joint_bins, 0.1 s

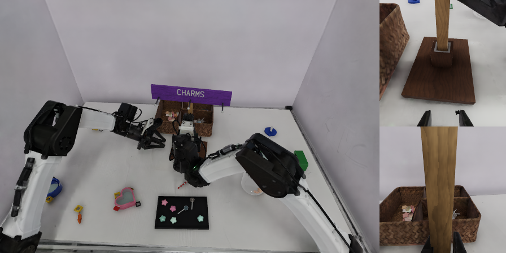R joints 55 142 89 53 62 0, 450 -13 135, 99 -12 -1, -12 -99 0, 16. L joints -18 139 95 -14 59 53, 454 100 48, -1 -90 -43, -100 1 0, 28. Camera -163 -11 691, 75 0 -67, 2 -100 2

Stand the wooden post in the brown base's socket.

128 129 129 128 128 128 0 128 128 128 128 128 128 75
